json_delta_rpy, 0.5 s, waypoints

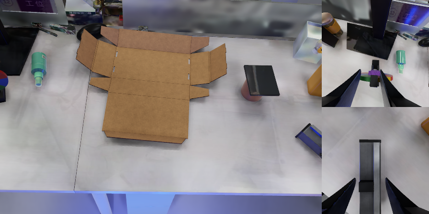R 388 -550 43, 32 29 -90, 69 -72 1, 66. L 490 492 162, 66 26 -71, 37 -93 0, 43. Camera -4 -1 857, 51 -3 -86, 6 -100 7

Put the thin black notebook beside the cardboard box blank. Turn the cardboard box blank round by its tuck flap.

{"right": {"position": {"x": -8.8, "y": -2.5, "z": 50.0}, "rotation": {"roll": 0.0, "pitch": -0.3, "yaw": -4.4}}, "left": {"position": {"x": -32.5, "y": -18.0, "z": 29.6}, "rotation": {"roll": -1.7, "pitch": 0.1, "yaw": 1.0}, "grip": 0.50}}
